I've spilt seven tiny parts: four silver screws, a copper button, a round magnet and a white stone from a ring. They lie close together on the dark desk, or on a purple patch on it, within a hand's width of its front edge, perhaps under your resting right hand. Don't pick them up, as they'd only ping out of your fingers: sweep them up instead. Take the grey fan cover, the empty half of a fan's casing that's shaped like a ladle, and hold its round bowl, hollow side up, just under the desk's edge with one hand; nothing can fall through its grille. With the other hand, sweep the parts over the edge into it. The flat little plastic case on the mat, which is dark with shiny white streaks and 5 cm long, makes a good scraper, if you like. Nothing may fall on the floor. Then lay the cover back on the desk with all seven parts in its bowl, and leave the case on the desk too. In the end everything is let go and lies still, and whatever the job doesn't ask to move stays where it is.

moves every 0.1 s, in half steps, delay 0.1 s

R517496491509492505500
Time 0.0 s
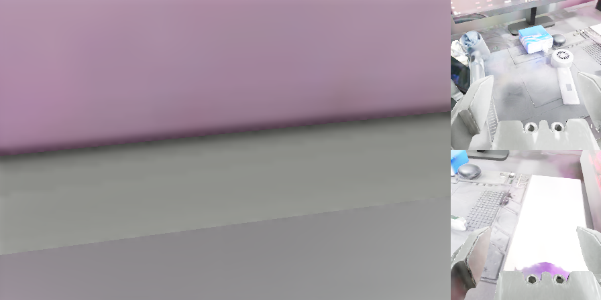C532 R450575358537526411408498462084e421546435 L553552379481524405402494518084e526563439

R534490483520486510500
R545488482526482512500
R543494488528484513500
R542502492529486513500
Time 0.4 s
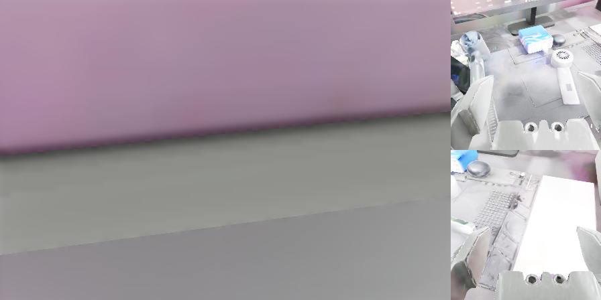C532 R456572353543535417412495452084e415549421 L553552379481524405402494518084e526563439

R544504501533490508500
R545508503535500500500
R547508504532494506500
R547508498526490510500
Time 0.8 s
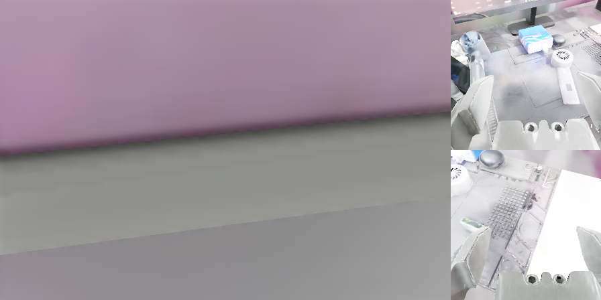C532 R464571351547548426416499446084e405546393 L553552379481524405402494518084e526563439

R543510490523492513500
R542516486521496515500
R545516484519496514500
R545516482517498513500
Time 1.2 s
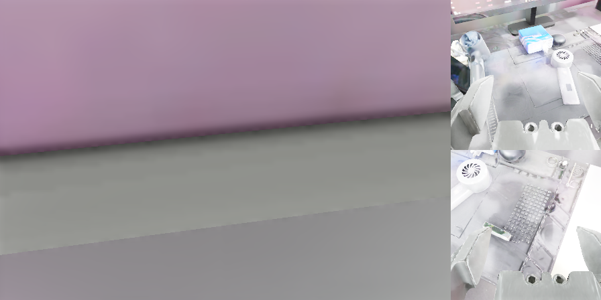C532 R474571350549559436419502441084e414550379 L553552379481524405402494518084e526563439

R544516480515500513500
R549516477513502512500
R549516475511504512500
R552516474509504511500
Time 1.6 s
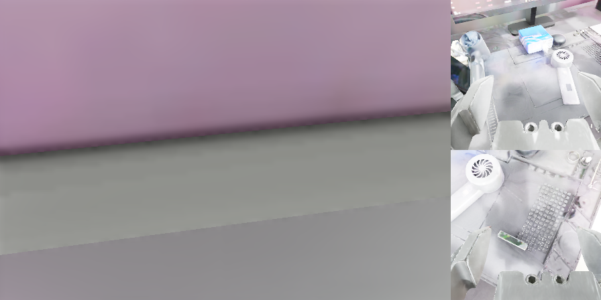C532 R484573348546568443421503439084e426552370 L553552379481524405402494518084e526563439

R554516475510506509500
R556518473508508509500
R559518472506510508500
R561518471503512509500
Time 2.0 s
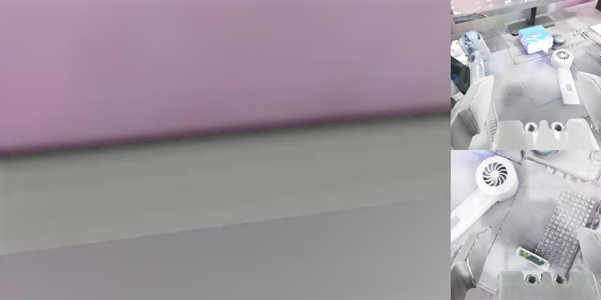C532 R495577347542574448420504440084e439551366 L553552379481524405402494518084e526563439

R560518468501512509500
R538510472500510506500
R532510472498510506500
R537506476498510501500e546494508
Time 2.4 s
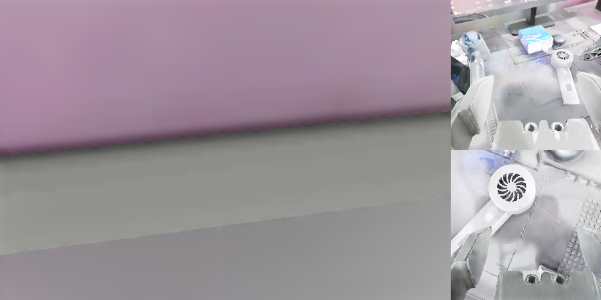C532 R504581345536578450417502444084e451550365 L553552379481524405402494518084e526563439

R542504477498508501500e551492509
R527500475496508501500
R520498475495508503500
R521494479496506501500
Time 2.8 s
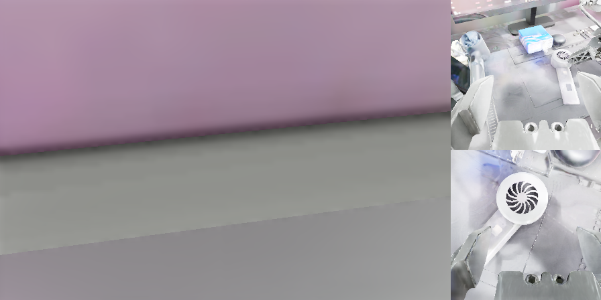C532 R510584344533580449416501447084e457550367 L553552379481524405402494518084e526563439

R524492482496506499500
R520494483496504499500
R517494484496504499500
R519494485496504501500
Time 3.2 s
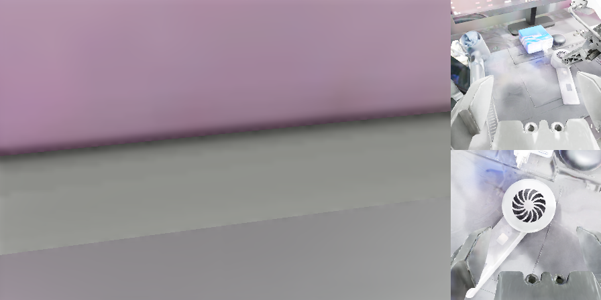C532 R513585343531580449414500449084e461548368 L553552379481524405402494518084e526563439

R519494485
R517490486
R508488486
R506486487
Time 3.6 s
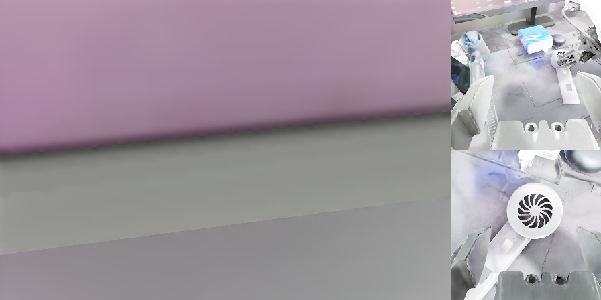C532 R515586343529581449413500450084e463547368 L553552379481524405402494518084e526563439

R505486489
R505486489
R505488491
R504492495
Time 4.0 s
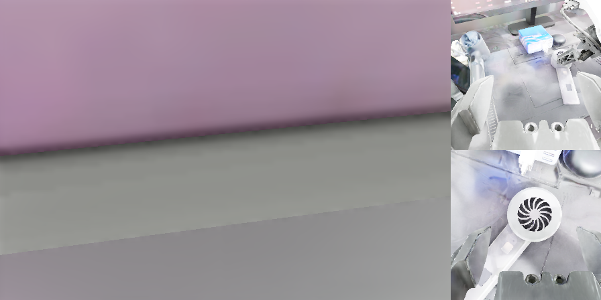C532 R516585342530580447414499450084e464546368 L553552379481524405402494518084e526563439

R501496496
hold
hold
R502510494
R505522491
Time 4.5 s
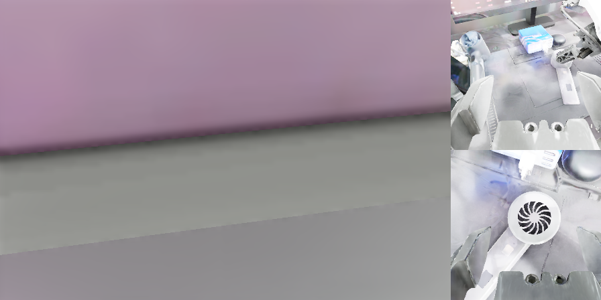C532 R516584341530579447413500450084e464546368 L553552379481524405402494518084e526563439

R504530487
R505534485
R505534485
R505534485
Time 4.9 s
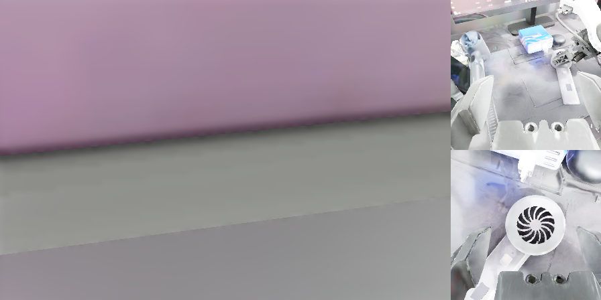C532 R518590339531579447413500450084e466545368 L553552379481524405402494518084e526563439

R501522490499500502460
R498512493499502502460
R499504498499500502460
R498502499499500502460
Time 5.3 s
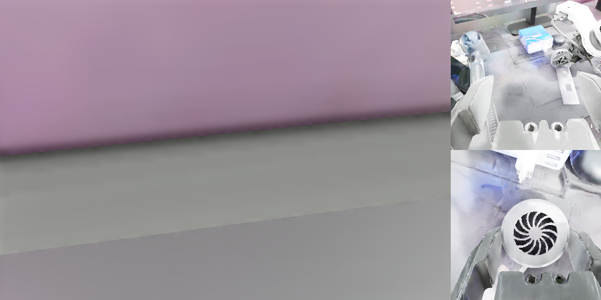C532 R518592338530580447413500450061e468544369 L553552379481524405402494518084e526563439

R498502499499500502460
R498502499499500502460
R484472504
R471442506
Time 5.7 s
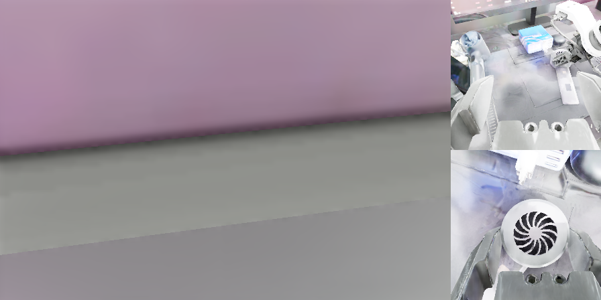C532 R517591337528579446413498451061e467544368 L553552379481524405402494518084e526563439

R482448511
R500470513502496494490
R504492507
R503498505
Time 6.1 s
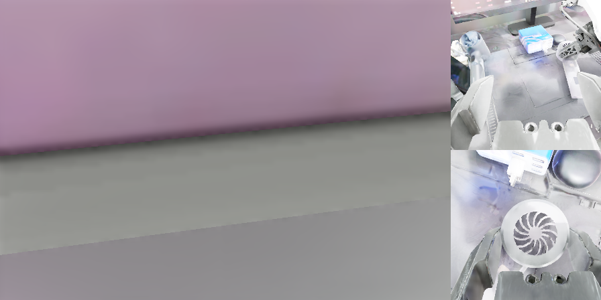C532 R515585338530579446414498450061e463545366 L553552379481524405402494518084e526563439

hold
hold
R502490507500496485490 L490506499502504515500
R505482512498490472490 L481512500503510530500
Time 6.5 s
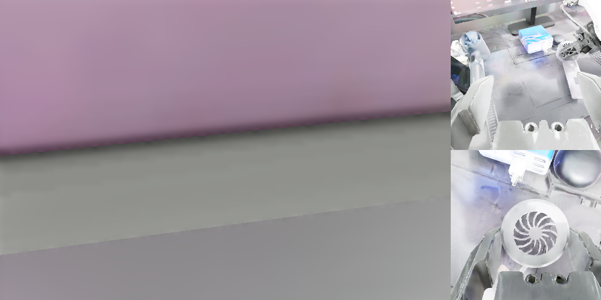C532 R515585338531579447414499450061e462546366 L553552379481524405402493518084e526563439

R510472516493486460490 L471516499504514541500
R518464518490484457490 L469516499506516544500e506484521
R519462518490484457490 L468516501506516544495e507482525
R516462515490484457490 L469514499503516545495
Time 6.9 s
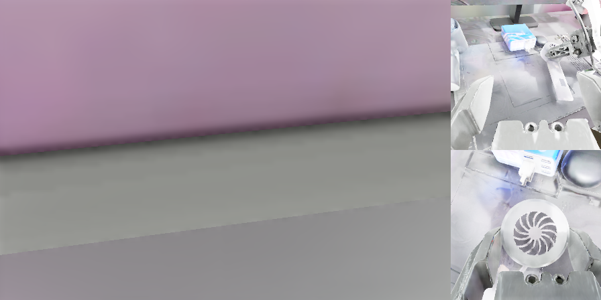C532 R515583341552568448419518444061e452552367 L548555379468521408409468524082e527562440

R516462517490482457490 L470512497501514546500
R516460517488484457490 L471514499503516545500
R514460517488486457490 L470514501505516545500e508486515
R516460517490484457490 L470514501506516544500e509484517
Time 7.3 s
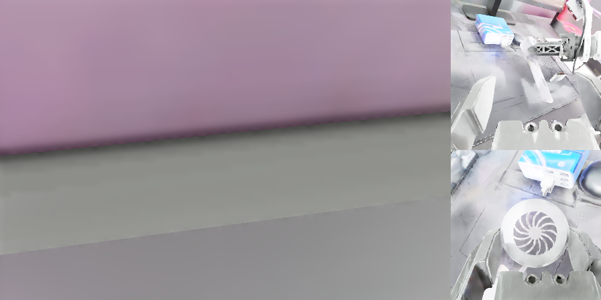C532 R516579343569553451430532437061e445555369 L544558379457514411421447530080e527561442

R512462516490484457490 L471512499503516545495
R512462516490484457490 L471512498501514544495
R509464517490486457490 L473512500503514545500
R509462517490486457490 L470512501503514545500e510490507
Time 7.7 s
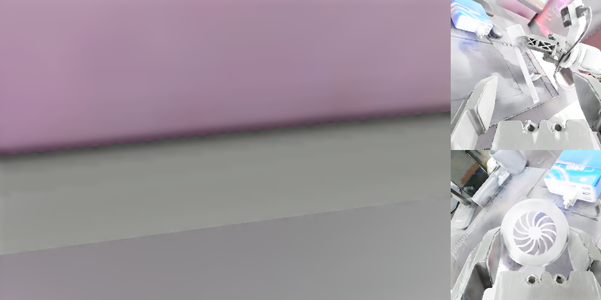C532 R518575346585529456447547429061e439558373 L539561379446503416442426534075e529559443

R507464517489486459490 L472512502504514543500e512486510
R505470512490488464490 L475510501502514540500
R503480509493490475490 L484504499499510529500
R501484509494492477490 L485504502500508527495
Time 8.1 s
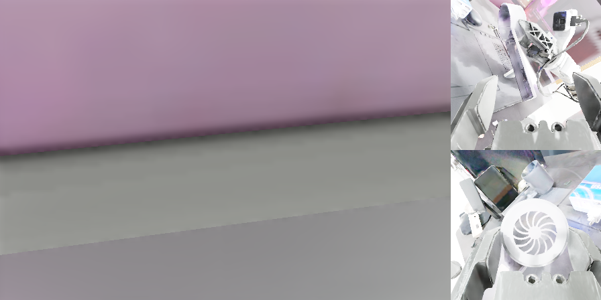C532 R520570347592508462464553424061e437559376 L534564379441491420464414536075e530558444

R505482512495490475490 L485504502503508526495
R503484511495492475490 L484504499502508528500e512490502
R503488509495494482490 L489502501500506521500e515486507
R501490509495494484490 L492502500499506518500
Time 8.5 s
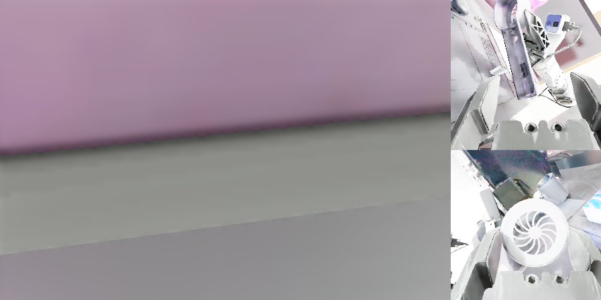C532 R521568348594496466474555421061e437560378 L532565379439485422477409535071e531558443

R503488511497494482490 L490502499499504518500
R503488511497494482490 L489502501500506519500
R503490511497494482490 L491500501500506519500
R501490509496494486490 L494500500501504517500
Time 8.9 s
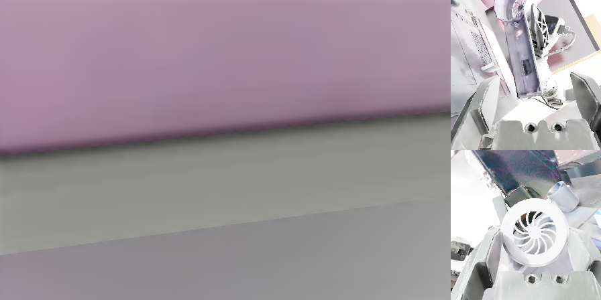C532 R522566350594486470482556419061e438561379 L530566379438480424487407535071e532558443

R501492509496496486490 L494500500500504515500e513490500
R501490509496496486490 L494500500499504516500e515490500
R501490509496494484490 L492502500499504516500
R500492508496494484490 L492502500501504517500
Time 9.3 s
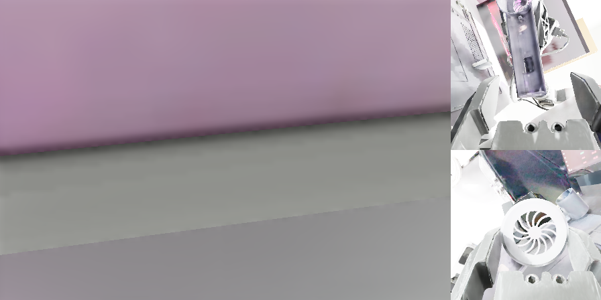C532 R522564350594478473489556418061e440562380 L529567379438475426497406534071e534557442

R501492509498494485490 L494500500499504516500
R502492507500496487490 L496500501500504515500
R502492507500496487490 L496500501500504515500
R500492508498496485490 L494502500502504515500e511494497
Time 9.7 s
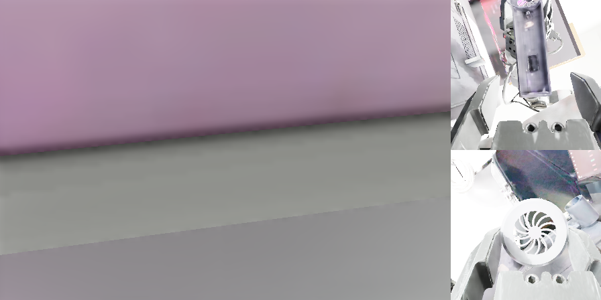C532 R523563351592469476497555416061e442562381 L527568379438469428507406534071e534557441

R500492508498496485490 L492504500502504515500e511494497
R500496506500496492490 L496500499499500510500
R501500504 L500500500498500506500
R501500504 L502496499
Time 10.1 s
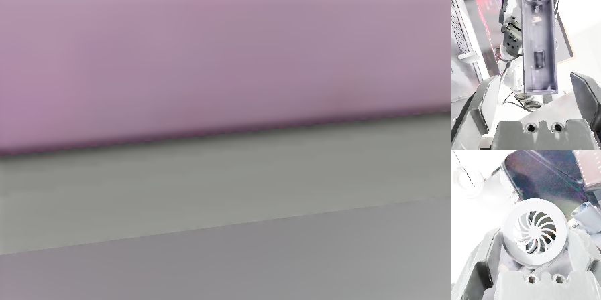C532 R523562352590464478501554416061e443562381 L526569379439466429513406532071e535557441

R501500504 L502496501
R503500505e503504509 L502496501
R503500505 L502496499
R501500504 L502496499
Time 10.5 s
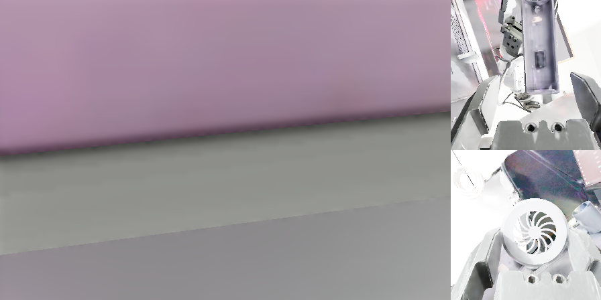C532 R523562351590463478502555417061e444563382 L526569379439466429514407533071e535557440

R502500507
R501500504
R501502504
hold
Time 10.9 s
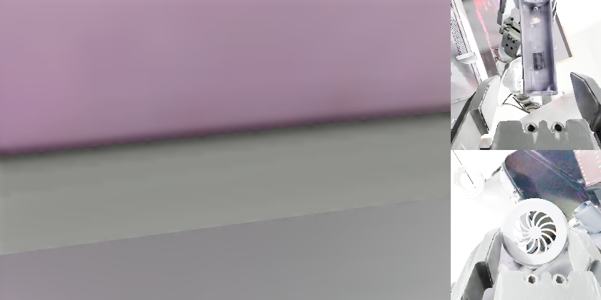C532 R523562352591463479502555416061e444563382 L526568379439465429514407533071e535557440

hold
hold
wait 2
L495494494
L489488488499498502500
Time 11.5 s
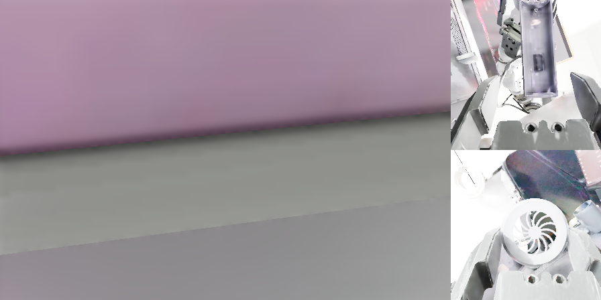C532 R523562352590463479502555416061e444563383 L526568379439465429514407533071e535557440

L482482482
L481482482499498504500
L486486485
L488492490
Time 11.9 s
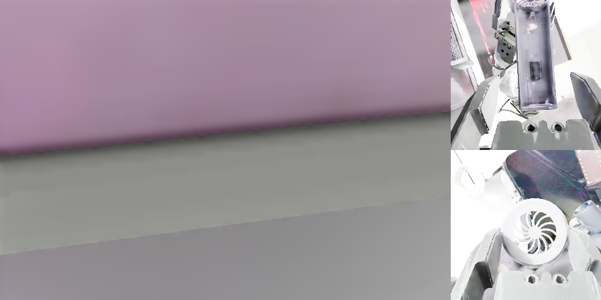C532 R523562352590463479502555416061e444563383 L524566376440464429515407534071e534558441

L492494491
L492494491
L492494491
L492496493
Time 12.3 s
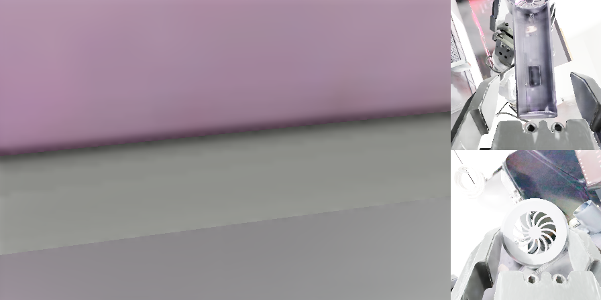C532 R523562352590463479502555416061e444563383 L522565375440464428515407534071e533558440

L492496493e504496501
L492494491e504498499
L490496493
L491498495499500502460
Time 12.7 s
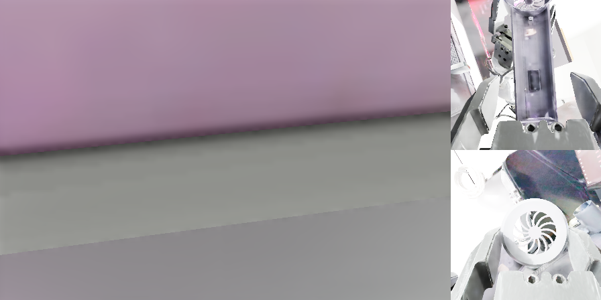C532 R523562352590463479502555416061e444563383 L521564373440464428515407534071e534558440

L494498498499502502460
L496498499499502502460
L496498499499502502462
L496498501499500502463
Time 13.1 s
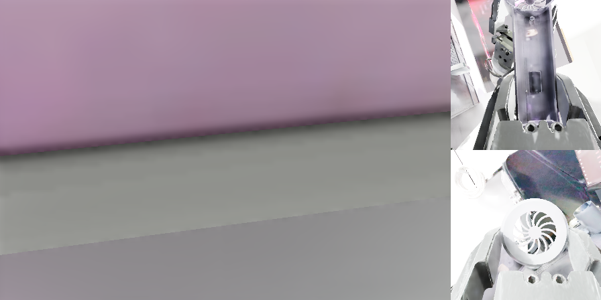C532 R523562352590463479502555416061e444563383 L521564373440464428515407534038e533559440

L496498501499500502463
L496498501
hold
hold
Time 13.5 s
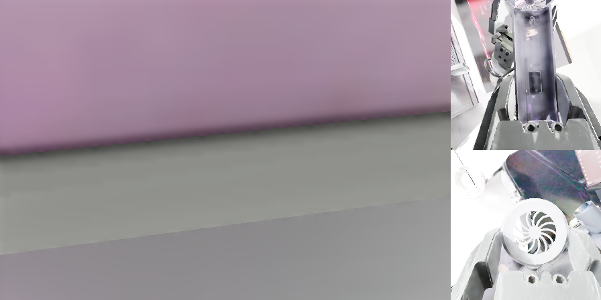C532 R523562352590463479503554416061e444563383 L521564373441464428515407534038e533559440

hold
R500500500500500500524
R500500500500500500524
R500500500500500500519
L504502499
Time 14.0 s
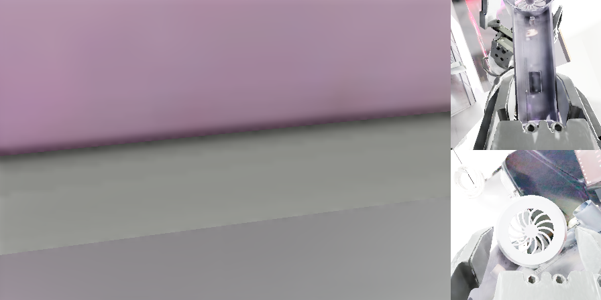C532 R523562352591463478502555416082e444563383 L520564373440463429516407534038e533559440

L504502499
L504502499
L504502499
R491502501 L504502499
R484506504
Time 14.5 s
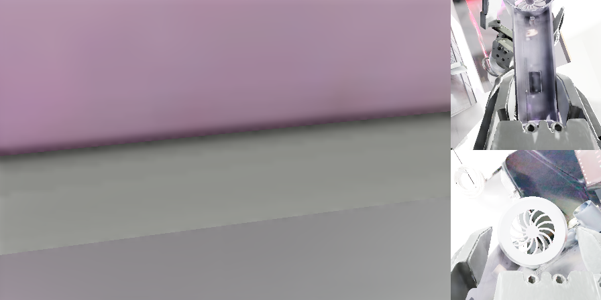C532 R523562352590463478502555416082e444563383 L520564373440463429516407534038e533559440

R477506506
R477502506
R475506507 L501504511497502497490
R473508506 L502510520495504494490
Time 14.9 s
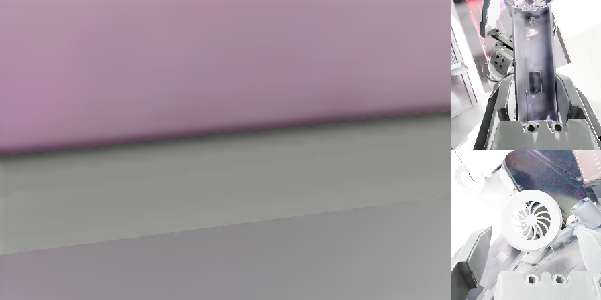C532 R519564353591464478502555416082e441563384 L521564373441463429516408535038e533559441

R471510506 L500518527494504492490
R471510506 L498520529496504493490
R480506504 L498520529497504491490
R487502502 L498518529497504491490
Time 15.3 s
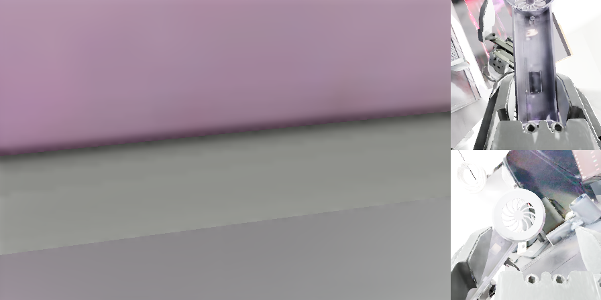C532 R514567354591464479502554416082e437564386 L522566378438463431512409539038e533557442

R494498500 L498520529497504489490
R494498498 L498520529497502489490
R496498499 L498520529498502487490e511482512
L497520530498502485490e513480512
